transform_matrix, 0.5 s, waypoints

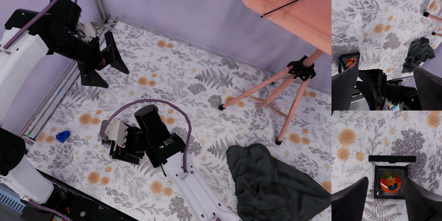R 232 189 87, -28 78 -56, 94 33 -2, 54. L 399 281 208, 36 -44 -83, 51 -65 56, 83. Camera 152 1 760, 35 16 -92, 41 -91 0
right matrix: -0.172 0.944 -0.282 0.232 0.532 0.330 0.780 0.189 0.829 -0.016 -0.559 0.087; gripper: 0.054
left matrix: 0.785 0.505 0.358 0.399 0.619 -0.653 -0.436 0.281 0.013 0.565 -0.825 0.208; gripper: 0.083

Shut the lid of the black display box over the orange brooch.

right matrix: -0.163 0.950 -0.265 0.239 0.504 0.311 0.806 0.187 0.848 -0.002 -0.530 0.115
left matrix: 0.785 0.504 0.361 0.400 0.619 -0.653 -0.436 0.282 0.016 0.566 -0.824 0.208; gripper: 0.084
